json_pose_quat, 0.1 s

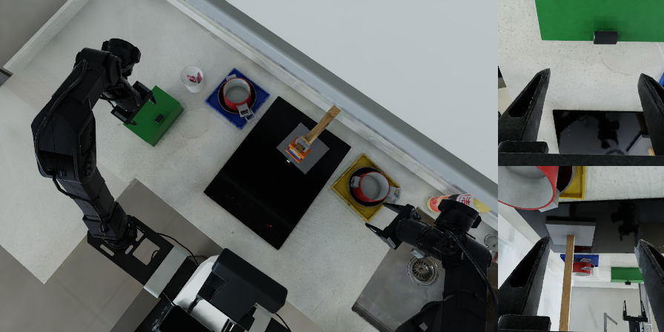R 420 -248 158, 9 48 -87, -99 16 -2, 69. L 294 446 174, 1 -1 -100, 100 -3 1, 69. Camera 235 47 900, 14 9 -99, 56 -83 0
{"right": {"position": [0.420, -0.248, 0.158], "rotation": [0.199, -0.628, 0.735, 0.159], "gripper": 0.069}, "left": {"position": [0.294, 0.446, 0.174], "rotation": [0.007, 0.718, 0.696, -0.001], "gripper": 0.069}}

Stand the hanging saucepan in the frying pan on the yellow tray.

{"right": {"position": [0.413, -0.250, 0.164], "rotation": [0.199, -0.628, 0.736, 0.159], "gripper": 0.070}, "left": {"position": [0.294, 0.446, 0.171], "rotation": [0.006, 0.719, 0.695, -0.005], "gripper": 0.070}}
